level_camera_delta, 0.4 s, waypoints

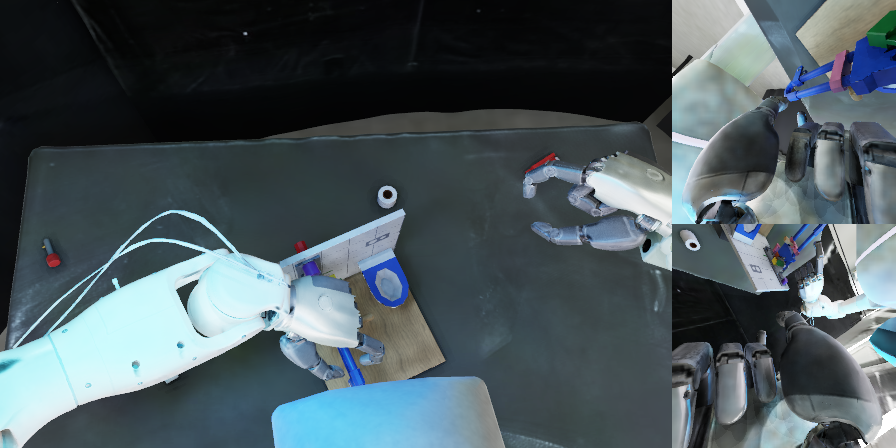R 248 697 265, -78 63 -2, 20 21 -96, 31, tips -43 -75 199, -39 -113 198, -20 -77 98, -1 -80 91, 17 -86 81. L 21 847 92, 23 90 -36, 90 -6 42, 26, tips -46 80 195, -44 114 195, -20 75 101, 1 78 94, 18 84 83. Camera 1037, 0 94 33, 100 0 0

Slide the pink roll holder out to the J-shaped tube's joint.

R500500500500500500502t500500500m500500500r500500500 L487489540531500518507t499499500i500501500r500500500
